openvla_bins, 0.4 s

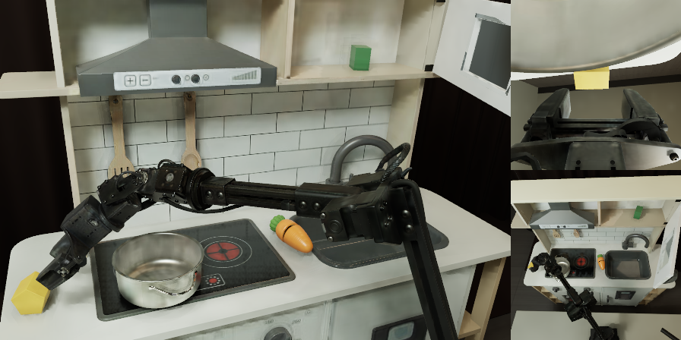R -248 118 577, -77 63 14, 14 36 -92, 49. Camera 460, 3 -92 -38

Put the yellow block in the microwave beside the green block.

109 145 136 128 128 128 255
